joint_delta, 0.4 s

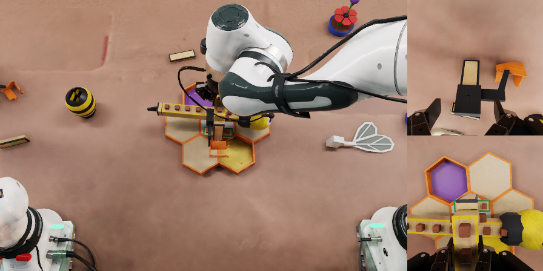R joints 43 15 13 -112 -4 128 62, 337 -17 194, 1 1 -100, -5 -100 -1, 32. L joints 20 38 15 -90 -13 92 -3, 451 792 95, -42 -40 -82, 68 -73 0, 76. Camera -89 19 1042, 36 1 -93, 0 -100 -2

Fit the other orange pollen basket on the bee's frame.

R500500500500500500500468 L497480498460498529515501
